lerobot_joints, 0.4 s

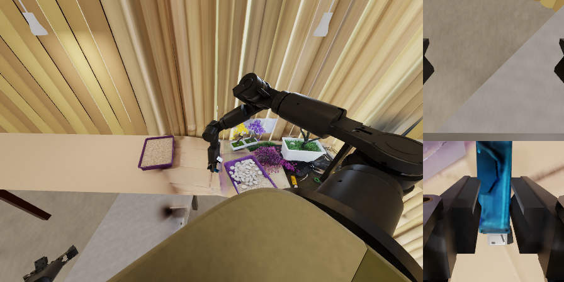R joints -3 85 -54 -53 -54 -47 9, 568 -378 41, 1 0 -100, -43 90 0, 19. L joints -80 -90 104 -100 19 45 -21, 593 425 8, 73 4 -69, 3 -100 -2, 77. Torso joints 247. Base. Head -34 41. Camera 103 -34 795, 61 -43 -67, -58 -82 0
{"right_j1.pos": -3.4, "right_j2.pos": 84.8, "right_j3.pos": -53.5, "right_j4.pos": -52.9, "right_j5.pos": -53.7, "right_j6.pos": -46.8, "right_j7.pos": 9.1, "right_grip.pos": 25, "left_j1.pos": -79.8, "left_j2.pos": -90.1, "left_j3.pos": 103.6, "left_j4.pos": -99.5, "left_j5.pos": 19.2, "left_j6.pos": 45.3, "left_j7.pos": -21.5, "left_grip.pos": 100, "t1.pos": 247.1, "forward.pos": 0.0, "left.pos": 0.0, "turn_left.pos": 0.0, "pan.pos": -34.4, "tilt.pos": 41.4}

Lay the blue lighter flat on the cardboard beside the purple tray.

{"right_j1.pos": -5.6, "right_j2.pos": 85.2, "right_j3.pos": -53.4, "right_j4.pos": -50.9, "right_j5.pos": -54.0, "right_j6.pos": -46.4, "right_j7.pos": 8.6, "right_grip.pos": 18, "left_j1.pos": -79.8, "left_j2.pos": -90.1, "left_j3.pos": 103.6, "left_j4.pos": -99.5, "left_j5.pos": 19.2, "left_j6.pos": 45.3, "left_j7.pos": -21.5, "left_grip.pos": 100, "t1.pos": 247.1, "forward.pos": 0.0, "left.pos": 0.0, "turn_left.pos": 0.0, "pan.pos": -34.3, "tilt.pos": 41.4}
